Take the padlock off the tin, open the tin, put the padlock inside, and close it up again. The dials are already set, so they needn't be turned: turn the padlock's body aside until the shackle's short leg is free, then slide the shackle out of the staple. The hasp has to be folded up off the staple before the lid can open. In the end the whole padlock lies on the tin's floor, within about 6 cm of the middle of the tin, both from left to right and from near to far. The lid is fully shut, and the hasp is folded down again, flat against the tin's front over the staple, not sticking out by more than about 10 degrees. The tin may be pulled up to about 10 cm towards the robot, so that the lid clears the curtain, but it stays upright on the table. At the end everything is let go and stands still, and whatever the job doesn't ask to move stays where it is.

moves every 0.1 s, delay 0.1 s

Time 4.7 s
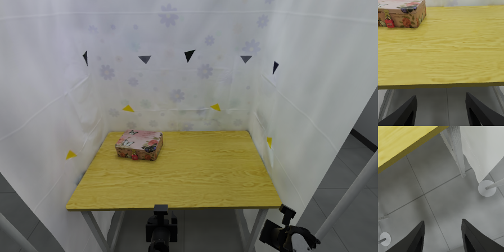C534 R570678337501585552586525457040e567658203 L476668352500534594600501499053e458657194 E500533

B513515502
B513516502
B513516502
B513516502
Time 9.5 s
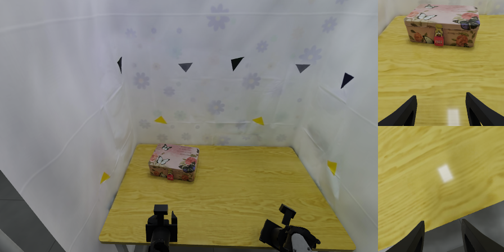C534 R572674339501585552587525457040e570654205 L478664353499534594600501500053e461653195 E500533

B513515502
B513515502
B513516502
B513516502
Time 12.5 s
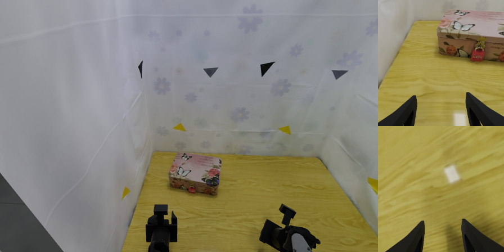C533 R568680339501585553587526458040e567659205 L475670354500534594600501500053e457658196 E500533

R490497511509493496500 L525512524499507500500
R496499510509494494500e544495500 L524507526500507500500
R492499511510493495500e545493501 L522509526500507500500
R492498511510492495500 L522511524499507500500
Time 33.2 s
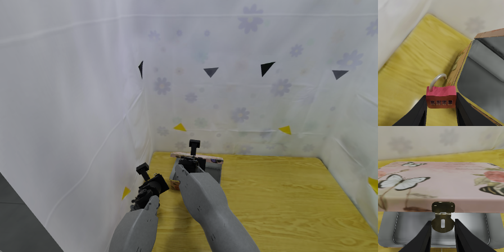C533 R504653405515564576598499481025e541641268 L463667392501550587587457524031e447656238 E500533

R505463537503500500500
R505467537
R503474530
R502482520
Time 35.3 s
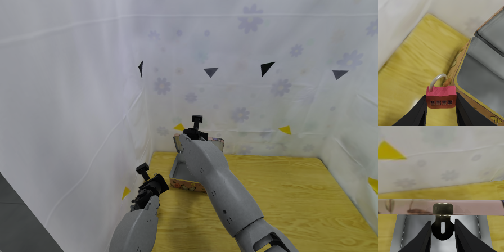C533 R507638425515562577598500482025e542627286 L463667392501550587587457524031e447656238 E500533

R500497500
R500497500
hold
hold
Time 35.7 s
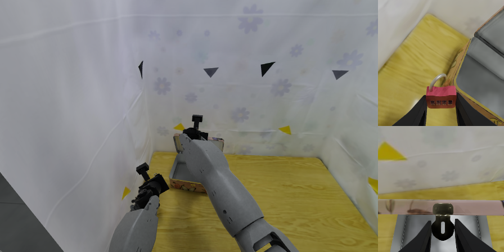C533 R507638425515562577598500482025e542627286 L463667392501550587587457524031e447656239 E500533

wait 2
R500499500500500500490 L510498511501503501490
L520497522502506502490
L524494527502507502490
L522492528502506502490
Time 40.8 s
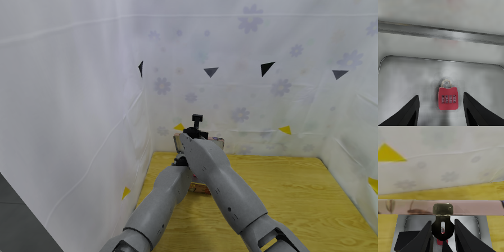C533 R508637426515561578598500481024e547626288 L501679424520567571598484487048e456634283 E500533

L479481492509490488500
L476478487508489489500
L485487489504493494500
L484490486503493496500
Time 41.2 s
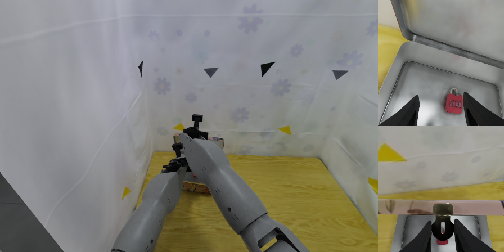C533 R508637426515561578598500481024e547626288 L493671422519555581595470498048e452641273 E500533

L480484483504492495500
L478478482505492494500
L476490477502492495500
L474495474501491495500
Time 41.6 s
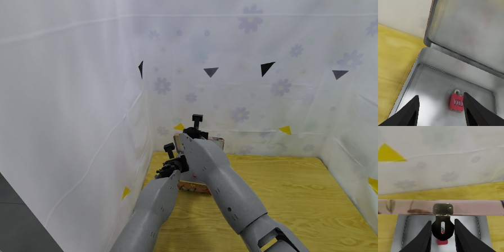C533 R508637426515561578598500481024e547626288 L485664416514550585593464506048e450646265 E500533

L477496474501492496500
R499504489503500500490 L479500473500493496500
R497509478506500499490 L478502472500493496500
R497512473508500499490 L476503472500493496500
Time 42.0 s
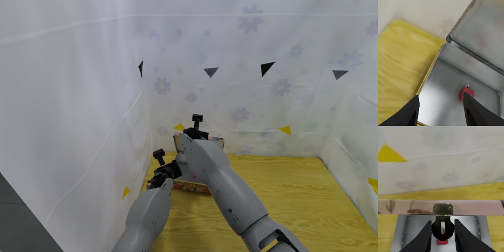C533 R507636424515559579598501481024e548628287 L476663406507549587590459516048e449651254 E500533

R496521472507500498490 L476505470499493496500
R497523472507501499490 L475505470499492496500
R499522474506501499490e501523469 L476503472500492497500
R499527474506501499490e500523466 L487502483500496498500
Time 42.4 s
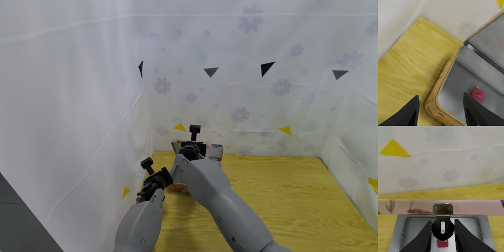C533 R505641415516549586598500482024e551637277 L466664396500549587585455525048e447655243 E500533

R497535470507500498490 L497501493e506501492
R498531476504500499490 L499498500e506500499
R498535477504500499490e500516471 L499496501
R497537478506500499490e497515470 L502498500
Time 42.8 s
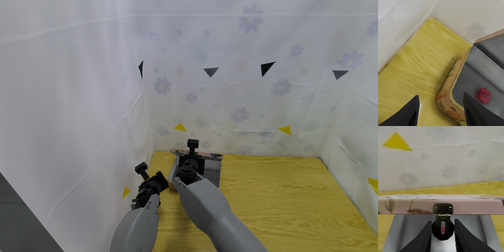C533 R504648406517538591598500482024e553645266 L462666392499549587584453528048e448656239 E500533

R498534481504500499490 L501498500
R499541481503501499490 L501498500
R499541483506500499490
R501536486504500499490e497507480
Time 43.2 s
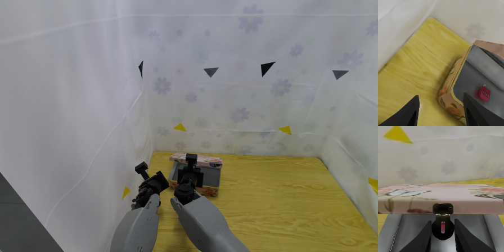C533 R503657400518528594598501481024e552649258 L463665392499549587584453528048e448656239 E500533

R501540488503500499490e494506481
R499542488504500499490
R500539489505501498490
R501532493504500499490
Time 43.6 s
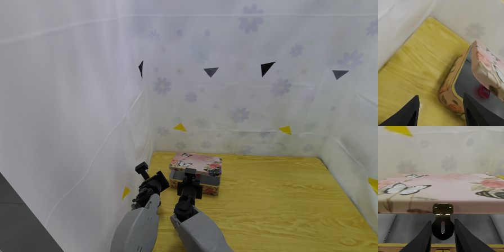C533 R502669397518519596598501481024e551651253 L463665392499549587584453528048e448656239 E500533

R502528495502500499490
R501522496501500499490e493499496
R501518497501500499490e492499496
R500516496501501499490
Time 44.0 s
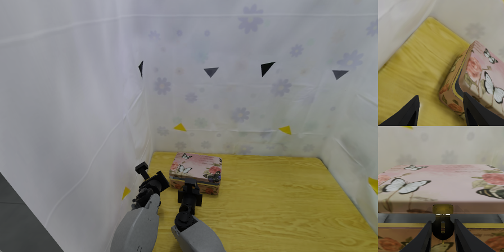C533 R502677396518514597598501482024e551651253 L463665392499549587584453528048e448656239 E500533

R500516496
R500515496500500499490
R500513497
R501513497500501499490
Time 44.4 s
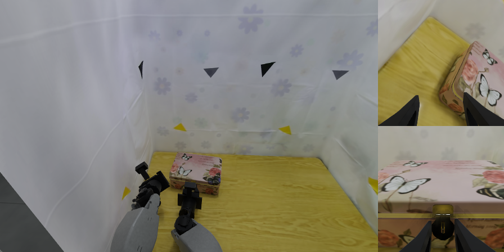C533 R502681395518512598598501482024e549651252 L463665392499549587584453528048e448656239 E500533

R502512497
R502509498
R502507497
R502507497
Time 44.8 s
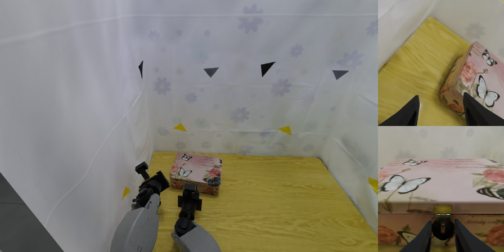C533 R502683395518510598598501481024e548651253 L463665392499549587584453528048e448656239 E500533

R502507497
R502507497
R502507497
R502506498
R502504498
R501503499
R501503499
R501503499
R501503499
R500502499
R501502499
R500502499
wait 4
R500501499500500500514
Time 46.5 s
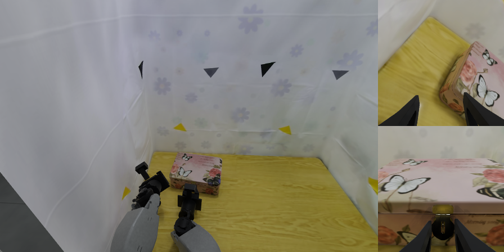C533 R502683396519510598598501481024e548651253 L463665392499549587584453528048e448656239 E500533

R500501499500500500512
R501500499500500500510
R498488502504499501500
R497485504504499501500
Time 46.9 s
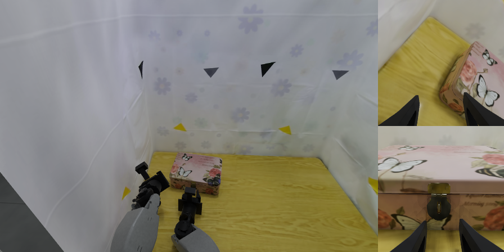C533 R503688394520514597598500480035e548651252 L463665392499549587584453528048e448656239 E500533

R498488504
R498489498
R498489491
R500488491
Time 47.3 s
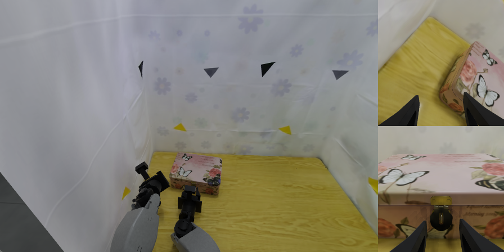C533 R502683394519511598598501481035e548651252 L463665392499549587584453528048e448656239 E500533

R501492492
R502496495499500499491
R502499497500500500491
R500500498500500500482
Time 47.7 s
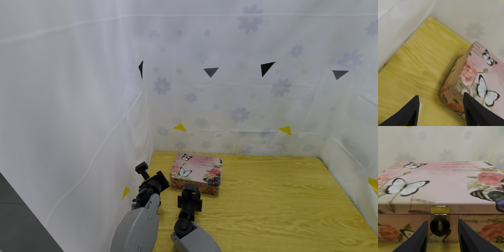C533 R503680393519511598598501481029e550652250 L463665392499549587584453528048e448656239 E500533

R499501498500500500486
R499501498500500500491
R499501498
hold
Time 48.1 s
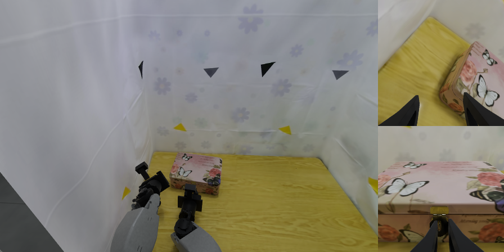C533 R503680392519511598598501481012e550652250 L463665392499549587584453528048e448656239 E500533

hold
R500503502
R501506505
R502508508
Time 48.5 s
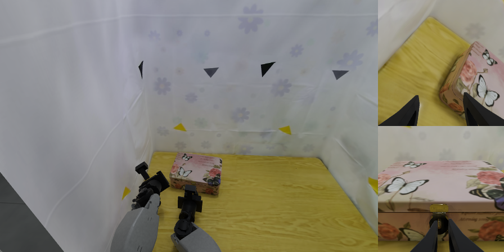C533 R503681392519511598598501481012e550652250 L463665392499549587584453528048e448656239 E500533

R501506509
R498498508
R498497507
R499498508
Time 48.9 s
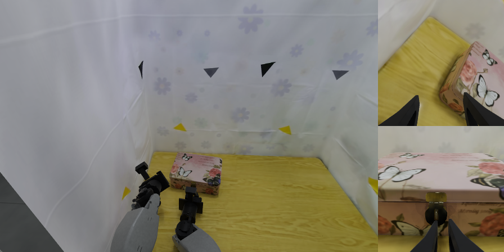C533 R503685394519511598598500481012e549651251 L463665392499549587584453528048e448656239 E500533

R500500509
R501500509
R500500509
R500498507
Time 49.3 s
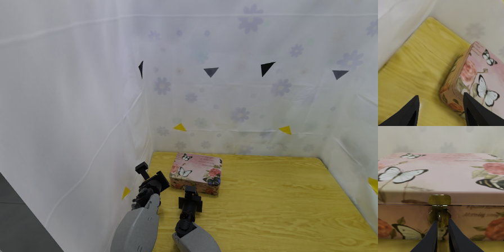C533 R503686396518511598598500481012e548650253 L463665392499549587584453528048e448656239 E500533

R500497505
R500497503
R500497503
R500497502
R500497502
R500497502
R500497502
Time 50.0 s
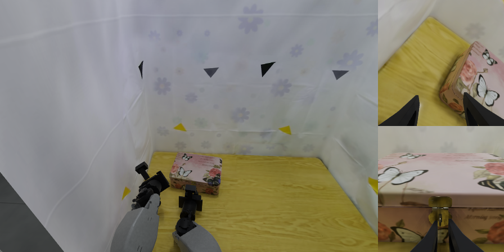C533 R503686397518511598598500481012e548650254 L463665392499549587584453528048e448656239 E500533

R500497501
R500498501
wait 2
R498496489
R496495478
R496491469498500500519
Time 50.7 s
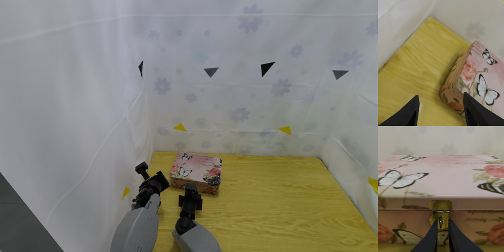C533 R503683397519510598598501481012e548650253 L463665392499549587584453528048e448656239 E500533

R500498466495500500519
R502500469495500500512
R502501482
R500500485498500500518e498504483
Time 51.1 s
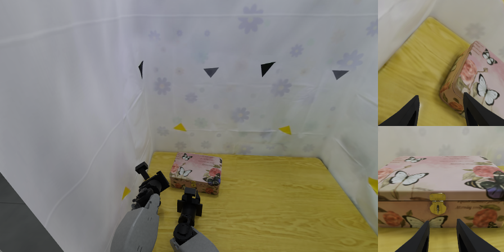C533 R502680386519514597598501481029e551654244 L463665392499549587584453528048e448656239 E500533

R500497486498500500518e496503482
R499497484498500500511
R497501485
R499500488
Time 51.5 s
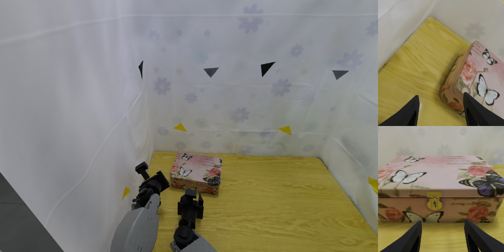C533 R503679383519516597598501481046e551655239 L463665392499549587584453528048e448656239 E500533

R500499489
R499499489499500500500e496501487
R499501489e495501486
R498503489498500500500
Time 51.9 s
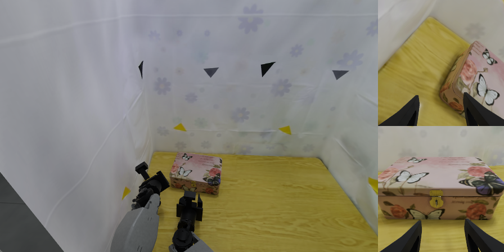C533 R502677380518516597598501481046e551656236 L463665392499549587584453528048e448656239 E500533

R498502493
R499500496
R500501497
R500501497
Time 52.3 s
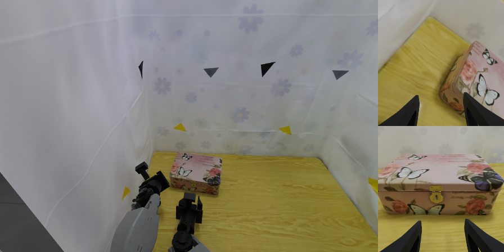C533 R501677378518517597598501481046e550657234 L463665392499549587584453528048e448656239 E500533

R500502497
R500502498
R500502498
hold
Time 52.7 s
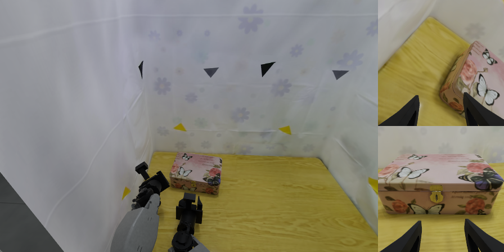C533 R501678378518517597598501481046e550657234 L463665392499549587584453528048e448656239 E500533

hold
hold
hold
hold
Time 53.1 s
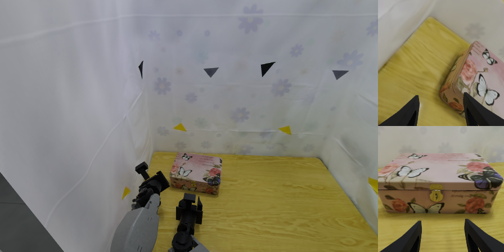C533 R501678377518517597598501481046e550657234 L463665392499549587584453528048e448656239 E500533

hold
hold
hold
hold
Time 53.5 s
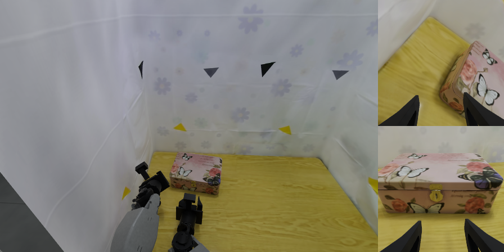C533 R502678377518517597598501481046e550657234 L463665392499549587584453528048e448656239 E500533

hold
hold
hold
hold
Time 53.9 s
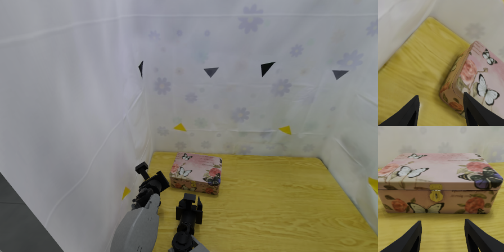C533 R502678377518517597598501481046e550657234 L463665392499549587584453528048e448656239 E500533

hold
hold
